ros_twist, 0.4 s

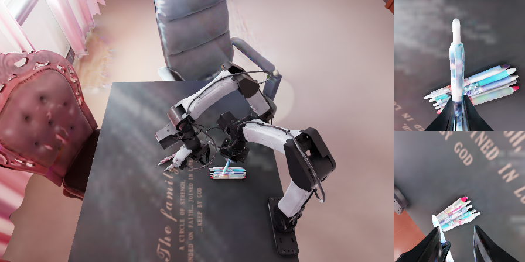R 283 12 100, -40 35 -85, 60 -60 -53, 37. L 171 -17 64, 8 -5 -100, -88 47 -10, 10. Camera 316 455 948, -1 -57 -82, -100 2 0

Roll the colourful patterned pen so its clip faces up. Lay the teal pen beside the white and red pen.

right_twist: {linear: {x: 0.087, y: -0.046, z: -0.018}, angular: {x: -0.34, y: -0.34, z: -0.11}}
right_gripper: {position: 0.038}
left_twist: {linear: {x: 0.010, y: -0.016, z: -0.024}, angular: {x: 0.02, y: 0.06, z: 1.27}}
left_gripper: {position: 0.004}
